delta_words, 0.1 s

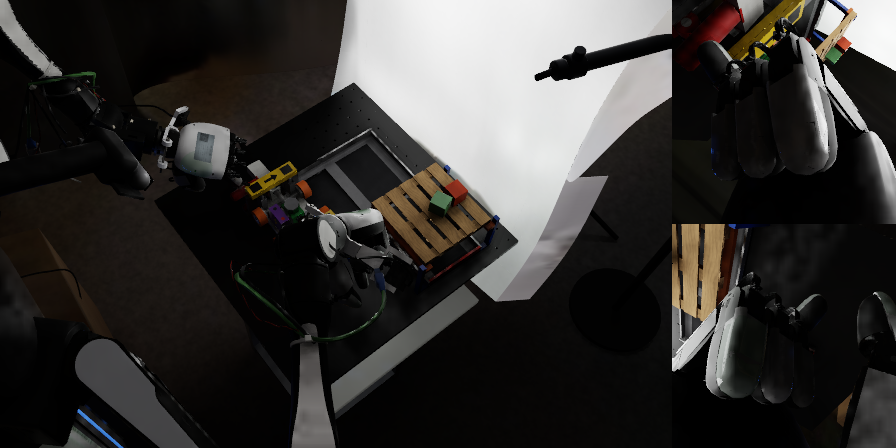R 34 979 456, -13 94 -32, -36 -35 -87, 24, tips 37 96 70, 38 47 74, 23 74 6, 39 72 -7, 54 70 -20. L -220 1075 721, 11 93 -34, 99 -15 -8, 53, tips 34 -112 76, 35 -34 80, 19 -74 13, 34 -73 0, 48 -73 -14. Camera 1142, 0 86 51, 100 0 0

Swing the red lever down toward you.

R right 0 tipaway 0 open 7t500500500i500500500 L right 3 down 2 near 1 tipnear 1 tipright 1 close 3t500500500i500500500r500500500
